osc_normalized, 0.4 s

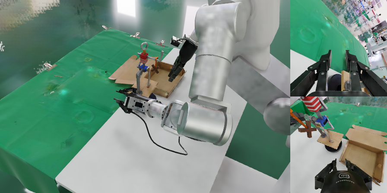R 277 -130 140, 31 30 -90, 46 -88 -13, 40. L 392 196 210, 90 -26 -35, 8 -68 72, 31. Camera -159 901 1033, 37 -63 -68, -86 -50 0

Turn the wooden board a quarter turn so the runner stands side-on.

done
